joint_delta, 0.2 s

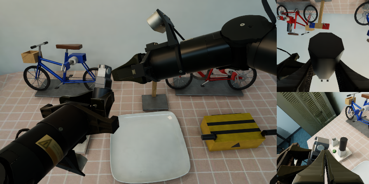R joints 31 92 -76 70 48 -53, 291 59 311, 15 91 -38, 79 -34 -50, 0. L joints -66 57 -36 82 42 74, 252 97 280, 87 -37 -31, 34 93 -15, 36. Camera 15 16 541, 70 1 -72, 0 -100 -2

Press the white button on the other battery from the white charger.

R501501494502512498500 L488505499500523490464
